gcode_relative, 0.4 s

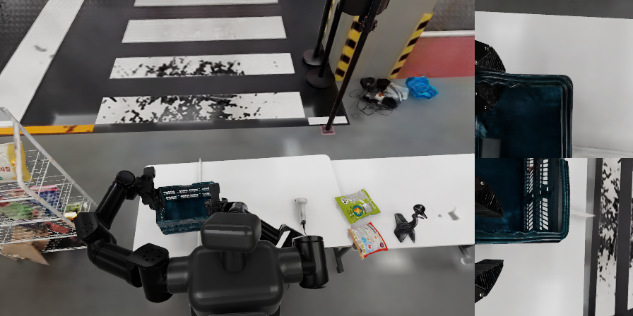R 442 70 209, 64 3 -77, 4 -100 -1, 53. L 431 362 212, 4 0 -100, 6 -100 0, 14. Camera -190 -1 1524, 56 -4 -83, -8 -100 -1

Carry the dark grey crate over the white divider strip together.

T1 G91 G1 X0.1 Y-0.2 Z-4.5 A0.1 B0.0 C0.3 S11.9
T2 G91 G1 X0.0 Y0.0 Z0.0 A0.0 B0.0 C0.0 S0.0
